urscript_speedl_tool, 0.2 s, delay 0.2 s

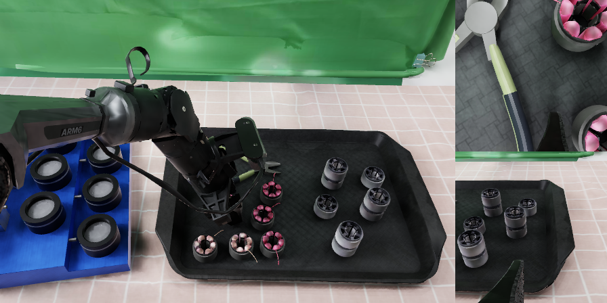R 322 383 158, -2 31 95, 100 0 2, 100. L 19 496 351, 41 91 7, 20 -1 -98, 49. Camera 521, 2 73 68, 100 -2 0

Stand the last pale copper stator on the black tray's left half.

speedl(in_tool([0.000, 0.000, 0.000, 0.00, 0.00, 0.00]), a=5) # right
rq_move(0) # right
speedl(in_tool([-0.006, -0.077, -0.157, 0.29, 0.01, -0.66]), a=5) # left
rq_move(128) # left
